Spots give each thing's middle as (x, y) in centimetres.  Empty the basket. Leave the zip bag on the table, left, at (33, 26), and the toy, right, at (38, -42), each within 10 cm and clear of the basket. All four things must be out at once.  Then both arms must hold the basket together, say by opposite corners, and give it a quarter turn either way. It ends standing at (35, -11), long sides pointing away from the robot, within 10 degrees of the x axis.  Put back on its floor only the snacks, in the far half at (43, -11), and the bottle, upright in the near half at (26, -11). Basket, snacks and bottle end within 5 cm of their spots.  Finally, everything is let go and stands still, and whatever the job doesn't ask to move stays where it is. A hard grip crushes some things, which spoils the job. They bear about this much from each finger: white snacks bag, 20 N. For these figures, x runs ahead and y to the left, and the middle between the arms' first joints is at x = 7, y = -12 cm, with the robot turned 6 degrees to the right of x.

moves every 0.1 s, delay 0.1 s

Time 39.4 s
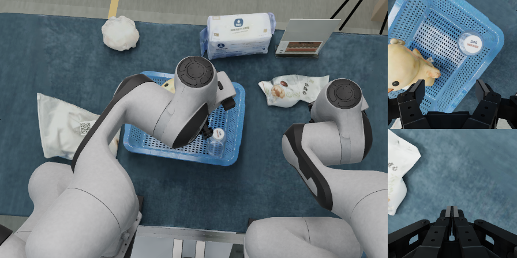C573 R590783328515599508542501409001e568660223 L504762327502600504542503409065e434666233

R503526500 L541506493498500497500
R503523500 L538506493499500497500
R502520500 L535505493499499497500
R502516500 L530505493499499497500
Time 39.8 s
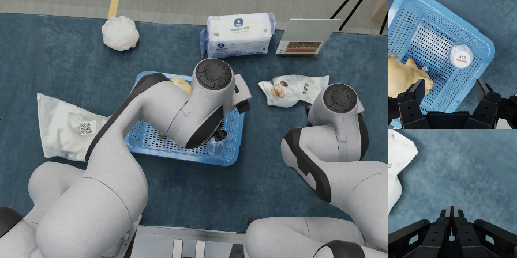C573 R590789328514599507543501410001e568658230 L512762326502600503540502408065e437663237

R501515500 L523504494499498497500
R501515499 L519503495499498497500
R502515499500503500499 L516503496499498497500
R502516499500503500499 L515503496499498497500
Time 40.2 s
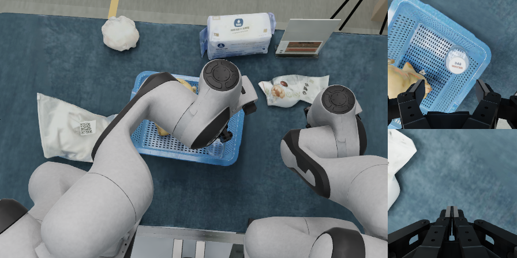C573 R590791328514599507544500410001e568657234 L515763326502600503539502408065e438662239

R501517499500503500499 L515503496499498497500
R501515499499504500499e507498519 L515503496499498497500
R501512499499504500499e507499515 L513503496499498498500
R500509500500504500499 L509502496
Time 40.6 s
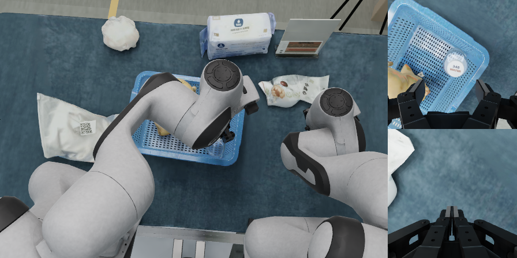C573 R591794327515599507544500410001e568656238 L517763325503600503540501409065e438662240

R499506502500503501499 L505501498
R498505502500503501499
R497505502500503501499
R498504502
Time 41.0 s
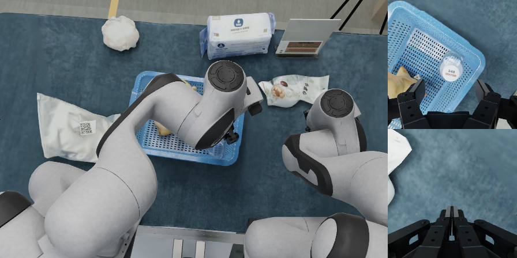C573 R591795327515599507543500410001e569656238 L519763325504600502541500409065e439661242

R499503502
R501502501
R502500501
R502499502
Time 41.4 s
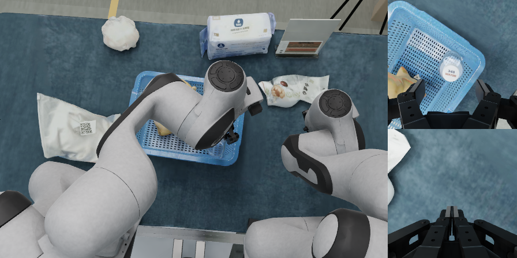C573 R590797327514599507541500409001e570656240 L519763325504600502541500409065e439661242

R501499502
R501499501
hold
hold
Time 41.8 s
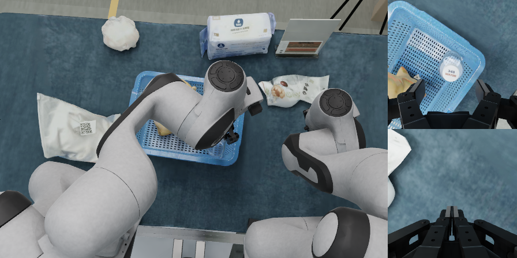C573 R590796328514599507541500409001e570656240 L519763325504600502541500409065e439661242

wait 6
L498501500
L498501500
L498501499
L498501499
L498501500
R500500499500500500540 L499509500
R500500499500500500540 L499517500
R500500499500500500540 L501527500
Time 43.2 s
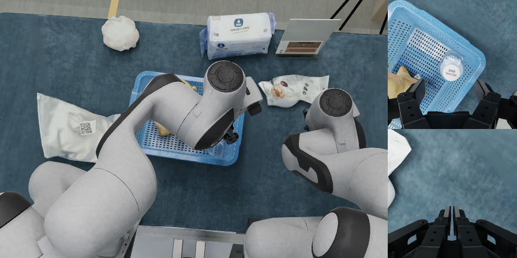C573 R590796328514599507541500409005e570656240 L519763325504600502542500409065e438661242

R500500499500500500540 L504534500
R500500499500500500540 L506539500
R500500499500500500540 L507540500
R500500499500500500540 L507538501
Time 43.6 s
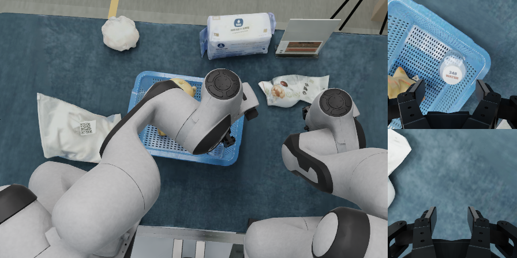C573 R590796328514599507541500409045e570656240 L518772325503600503541501409065e440660245

R500500499500500500536 L507535501
R500500499500500500527 L507525501
R500500499500500500518 L508516500
R500500499500500500508 L508508500
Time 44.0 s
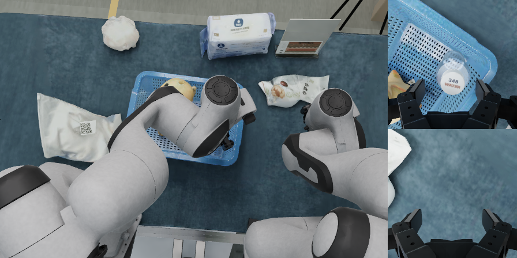C573 R590796328514599507541500409081e570656240 L518781325503600502541501409065e444658250

L508504500
L507503501500500499460
L507503501500500499460
L506503500500500499460
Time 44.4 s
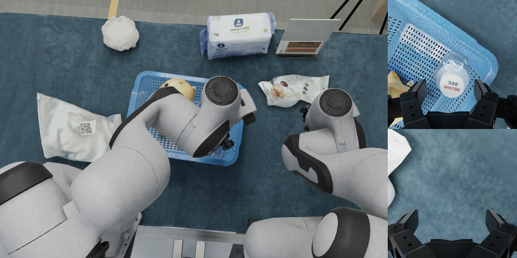C573 R590796328514599507541500409085e570656240 L518781325503600502541500409061e445658252

L505502500500500499460
L504501500500500500460
L503500500499500500466
L502500500499500500470
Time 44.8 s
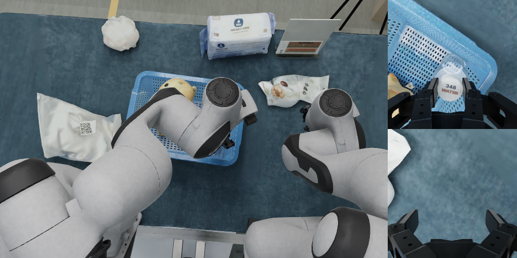C573 R590796327514599507541500409085e570656240 L519782325504600503541501409031e445658253

L501500500499500500470
L501500500500500500470
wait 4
L500487500
L500474500
L499459500
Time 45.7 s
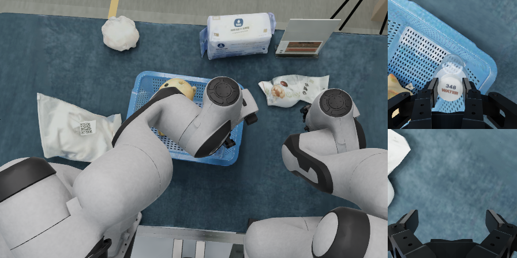C573 R591796327514599507541500409085e570656240 L520782325504600502541500409031e445658253

L498446502
L496438502
L495449500
L493449499503502500490
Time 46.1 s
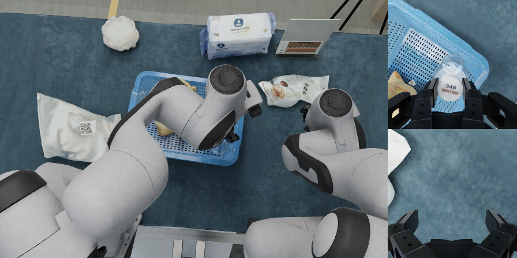C573 R590796327514599507541500409085e570656240 L521771326505600500543498410030e443659248

Re506501498 L491448498502502501490
Re506501498 L490444499502502501490
L491452500502503501490
R498500500 L490450500503503501490
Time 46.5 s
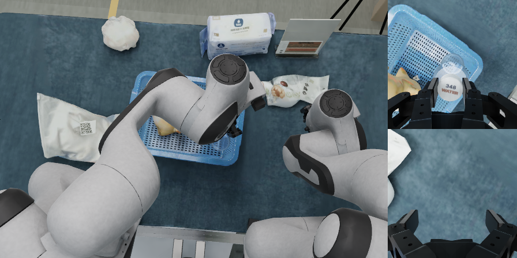C573 R591796327515599507542500409085e570656240 L521759326505600500544498410030e440661242

R497500500 L490448499502503501490
L489443499502503501490
L489451499502503501490
L484451502502503501490
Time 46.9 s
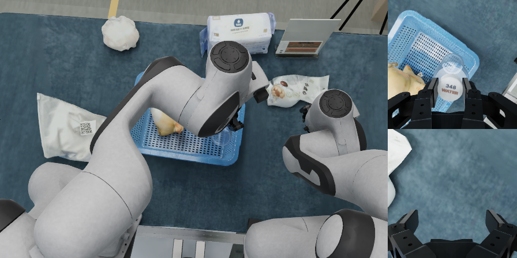C573 R590796328514599508542501409085e571657240 L521749326505600500543498410030e438662239

L477452505502503502490
L472449508502503502490
L475457507502503501490
L469463510502503501490
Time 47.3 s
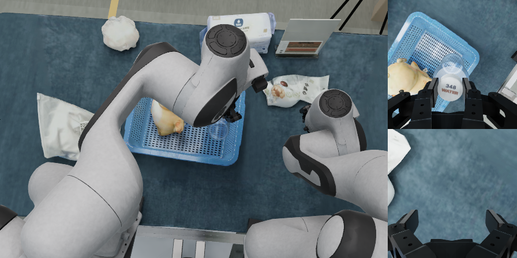C573 R590796327514599507541500409085e571657239 L518737329505600500543498410030e436663238

L461469513502504502490
L453471517502505503490
L460476513502504502490
Re506501500 L459480513502504502490
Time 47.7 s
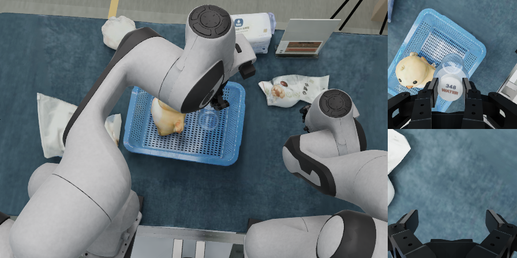C573 R590796327514599507541500409085e571657239 L511731333505600500542498409030e435663237

Re506501500 L457484514502505502490
L451486516502505502490
R501499502 L458488512502504501490
R499493503 L456490512501504501490
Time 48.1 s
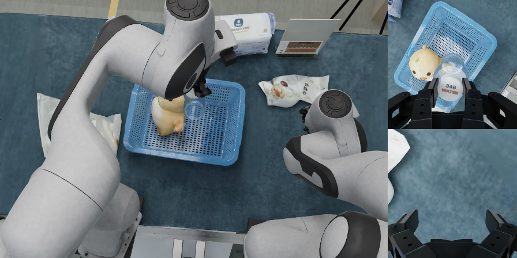C573 R590797327514599507541500409085e572657239 L502728339504600500540499408030e434663238

R496487504499501500500 L453493511501504502490
R492481505 L449494513501505502490
R492483504 L457494509501504502490
R487476505500503502500 L457496510501504502490
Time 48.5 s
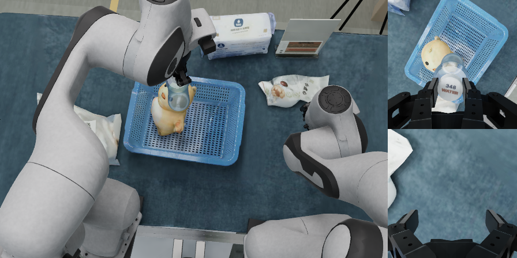C573 R590793328515599506541499409085e573657236 L490728347504600500539499408030e434663239

R483470505500503503500 L456498511501505502490
R479463507500504503500 L452499514501505502490
R482469506501503503500 L460499511501504501490
R479468506501503503500 L459501513502504501490
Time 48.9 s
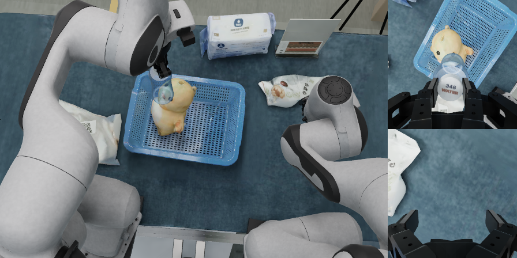C573 R587785330515599505539499408085e575659228 L479728352503600500537498407030e434662240

R476468506500503503500 L459503515502505501490
R472465507499503503500e509507484 L455505518502505501490
R477472506499503502500e508505489 L463503514502505501490
R473475508499503503500 L462506515502505501490
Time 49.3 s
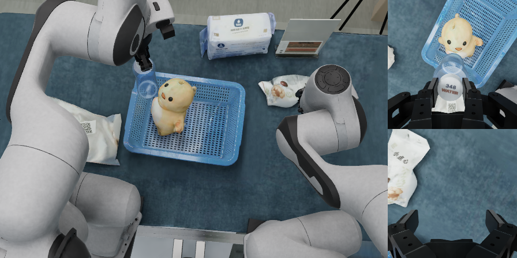C573 R581775332513599505536500407085e576662222 L469731357503600499536498407030e434661242

R469477508499503503500 L461507516503505501490
R464475510499504503500 L457510518503505502490
R470480509499503502500 L464507514502504501490
R468484510499503502500 L464509514502504501490
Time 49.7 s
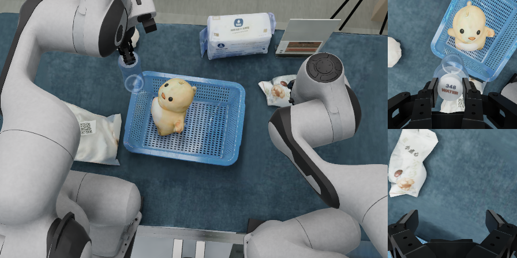C573 R573768335512599505534501406085e579662221 L459734363503600499534498406030e435660246

R464487510498503503500 L463510515502505501490
R459488512498504503500 L459512518502505502490
R466492511498503502500 L466509513502505502490
R465497512498503502500 L465510514502505502490
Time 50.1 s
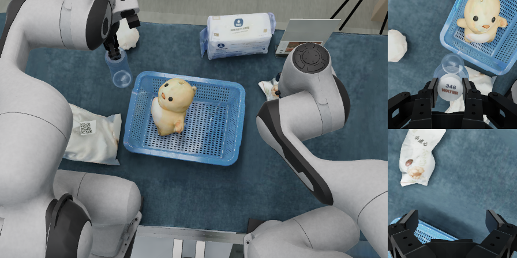C573 R563763337510599506531502405085e579662223 L449739368502600499532498405030e435658251

R462501513497503502500 L464510515502505501490
R457502515497504502500 L459511518502505501490
R465503513497503501500 L466507514502504501490
R463504515497503501500 L465509515502505502490
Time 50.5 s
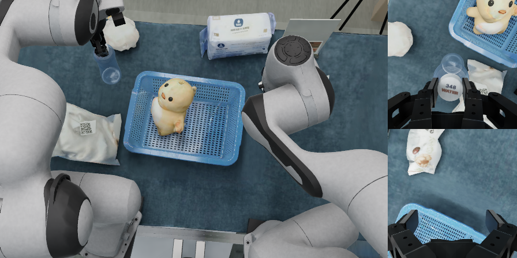C573 R553761340508600505528503404085e578660227 L440744373502600499531498405030e435656257

R461505516497503502500 L465510517502505502490
R455505517497504502500 L462512520502506502490
R463505515498503502500 L468507516501505502490
R461506517498503502500 L471510515501505502490
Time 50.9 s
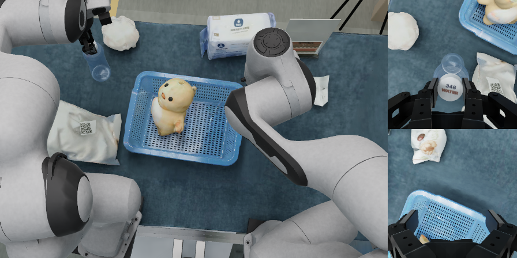C573 R543761343507600503526501403085e575658234 L431750378502600499529499404030e435655263

R458506518498503502500 L474512514501504502490
R453506520499504503500 L474515514502504502490
R448506521499504503500 L476518511502504502490
R446507522499504503500 L479521509502504502490
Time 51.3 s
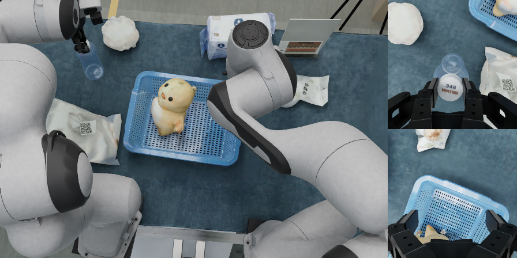C573 R532760346507600502523501403085e571656241 L425757382502600499528498404030e434655270

R446507524499504503500 L483522506502504502490
R446508524499504503500 L488524503501504502490
R446508525499504503500 L492526500501504501490
R445509525499504504500 L494526498502503501490
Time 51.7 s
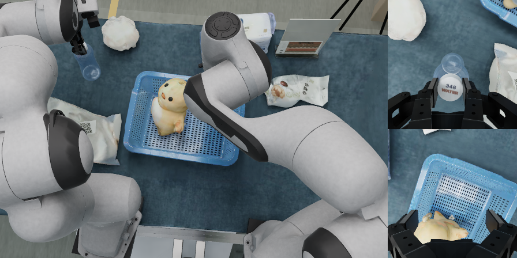C573 R518760350505600501520500402085e565656249 L421766385501600498528498404030e434655278

R445509525499504504500 L495522497502503501490
R447509524499504504500 L496517496502503500490
R451509523499504503500 L497512496503503500490
R460508519499503503500 L497505497503503500490
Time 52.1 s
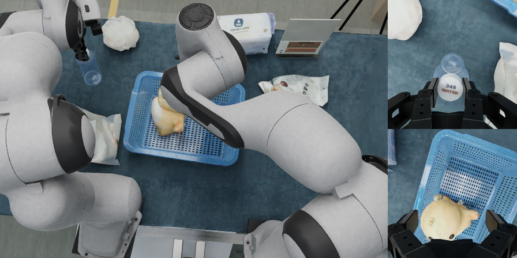C573 R504760354504600501517500401085e558656257 L420776385500600498527498404030e434655284

R466508517499503503500 L498503497503503500490
R471507515499502503500 L498502497503503500490
R474507513499502503500 L498502497503503499490
R477506511499502503500 L498501497502503499490
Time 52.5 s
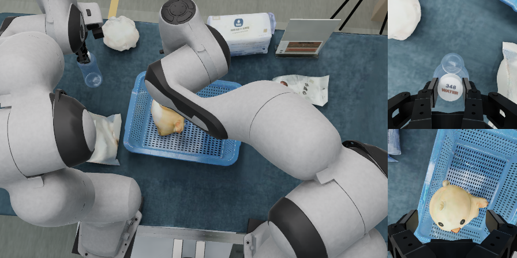C573 R495761358503600501515500401085e554657262 L420780385499600498527498404030e435655286

R480507509499502503500 L498499497502503499490
R485507507499502502500 L499499498503502499490
R489506506 L499500498503502499490
R491506505 L500501498503502499490
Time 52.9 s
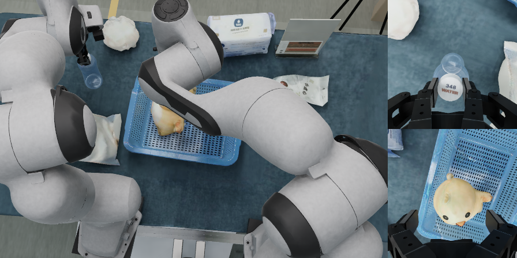C573 R492761359503600501513501401085e552657264 L420782385499600498527498404030e435655288

R492506504 L500502497503502499490
R493506504 L500500497502502499490
R493506503 L500500496502502499490
R494506503 L500500496502502499490
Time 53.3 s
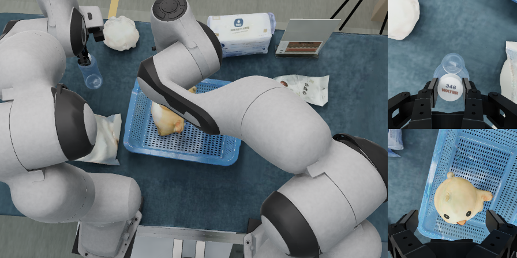C573 R491761360502600501513501401085e551657264 L420783385499600498527499404030e435656288

R495504503 L500500496502502499490
R498502504 L500500496502502499490
R499501503 L500500496502502499490
R501499503 L500500496502502499490
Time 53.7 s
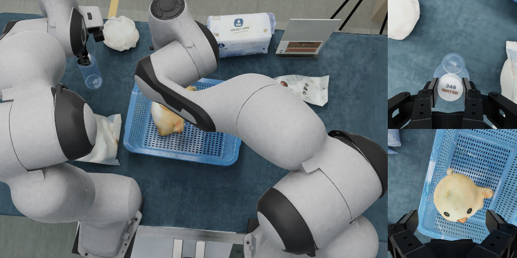C573 R489762360502600499512499401085e550658266 L420783385499600498527499404030e435656288

L501500496
L502500497
L502500497
L502500497
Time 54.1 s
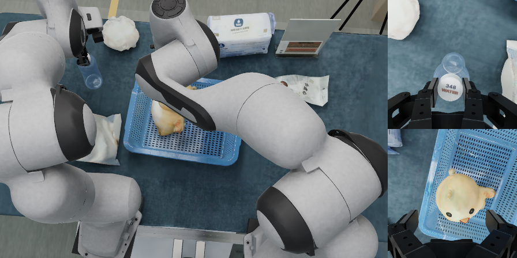C573 R490762361501600500511500401085e550658266 L419783385499600499526499403030e434656288

L502500497
L502500497
L502500497
L502500497
L502500497
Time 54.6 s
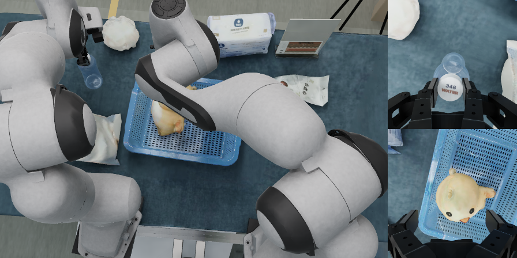C573 R489762361501600500512500401085e550658266 L419783385499600499526499403030e434656288

L502500497
L502500497
L502500497
L502500497
L502500497
L502500497
L502500497
L502500497
R501501498 L502500497
R501501498 L502500497
L502500497
L502500497
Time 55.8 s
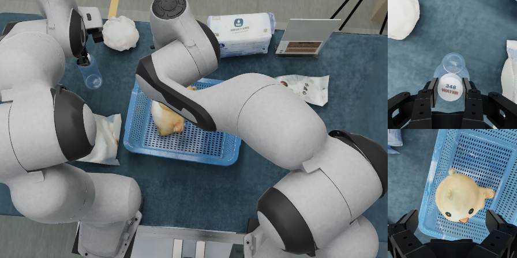C573 R490762360501600500512500401085e550658266 L419783385499600499526499403030e434656288

L502500497
L502500497
L502500497
R499510499500497500500 L502500497
R499520497500494500500 L502500497
R498534494500491500500 L502500497
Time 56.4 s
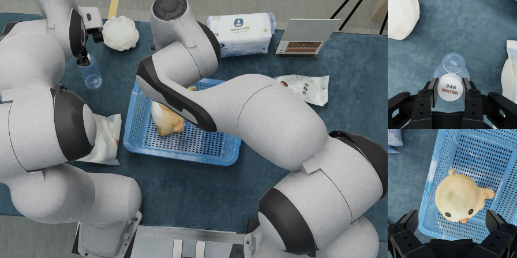C573 R490763360501600500514500401085e550658266 L419783385499600499526499403030e434656288

R497545493499489500500 L502500497
R496541494499491500500 L502500497
R496538497499493499500 L502500497
R495534499500494499500 L502500497
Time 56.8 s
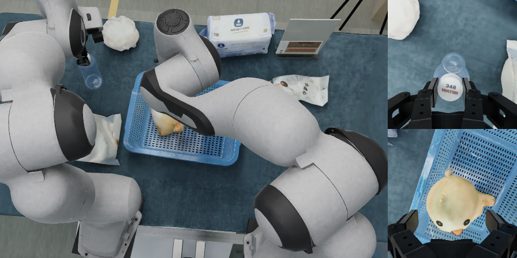C573 R490773358500600500523500403085e549658267 L419783385499600499526499403030e434656288

R495533501500496500500 L502500497
R495533501 L502500497
R495534502 L502500497
R495534502 L502500497
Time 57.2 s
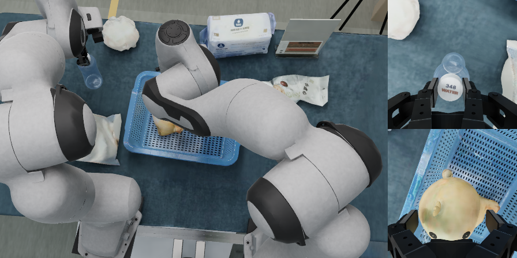C573 R490781357500600501526501403085e546659270 L419783385499600499526499403030e434656288

R495526503 L502500497
R495524503 L502500497
R494521503 L502500497
R495521502 L502500497
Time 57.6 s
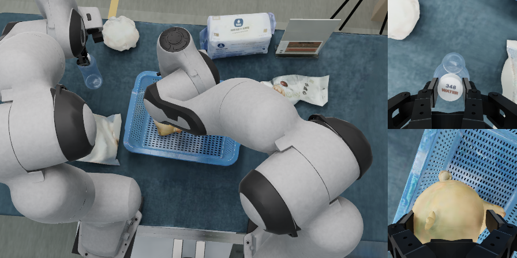C573 R490789357500600501526501403085e544661274 L419783385499600499526499403030e434656288

R496520501 L502500497
R496521499 L502500497
R497522498 L502500497
R498524497497499498500 L502500497
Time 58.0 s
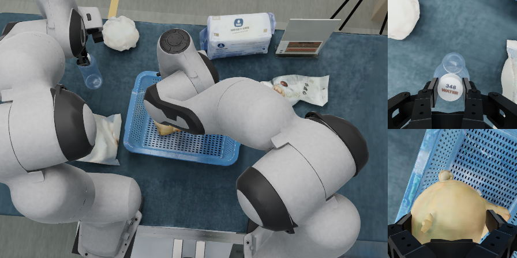C573 R490790358499600502526503403085e543662275 L419783385499600499526499403030e434656288

R498525497497499498500 L502500497
R498525497497499498500 L502500497
R498523497498499498500 L502500497
R498522497498499498500 L502500497
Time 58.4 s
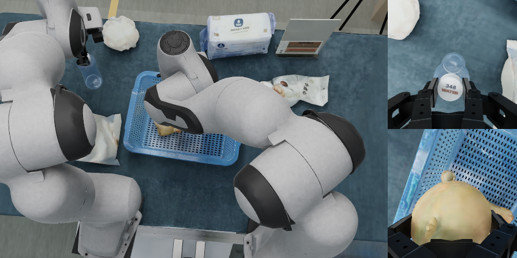C573 R490792358499600502526502403085e542662276 L419783385499600499526499403030e434656288

R498521497498499498500 L502500497
R498520497498499498500 L502500497
R498520496497499498500 L502500497
R498520496497499498500 L502500497
R498519496497499498500 L502500497
R498519496497499498500 L502500497
R498519496498499498500 L502500497
R498514497498499498460 L502500497
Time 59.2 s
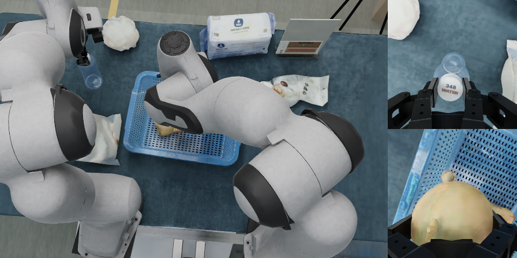C573 R490793359499600502526502403085e542662276 L419783385499600499526500403030e434656288

R499509498498499498460 L502500497
R499510498497499498460 L502500497
R499510497497499498460 L502500497
R499510497497499498460 L502500497
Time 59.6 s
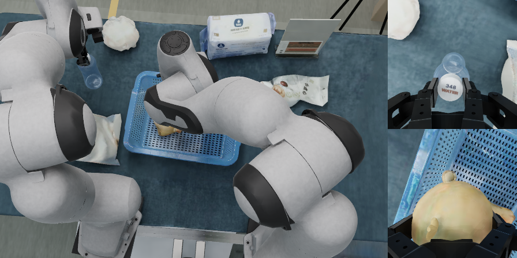C573 R490793359499600502526503403082e542662276 L419783385499600499526500403030e434656288

R499510497497499498490 L502500497
R499510497497499498490 L502500497
R500510497497499498490 L502500497
R500511497497499498490 L502500497
R500511497497499498490 L502500497
R500511497497499498490 L502500497
R500511497497499498490 L502500497
R500500497497499498490 L502500497
R500490496497499498490 L502500497
R501480496497499498490 L502500497
R501471495497499498490 L502500497
R501475496497499498460 L502500497
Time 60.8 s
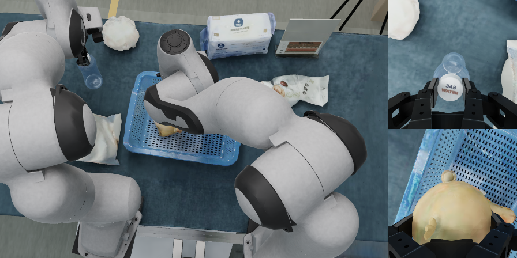C573 R490790358499600502526502403079e543662275 L419783385499600499526500403030e434656288

R501482497498499498460 L502500497
R500491498498499498460 L502500497
R500497499498499498460 L502500497
R501499498497499497460 L502500497
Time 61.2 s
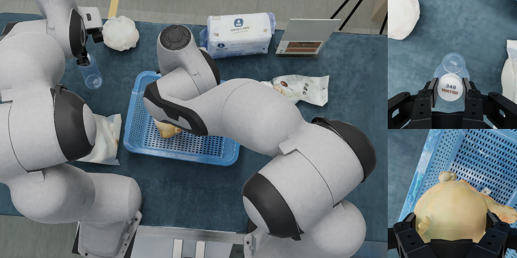C573 R490785358498600502526503403074e545660272 L419783385499600499526500403030e434656288

R501499498497499497490 L502500497
L502500497
R498498503 L502500497
R498498504 L502500497
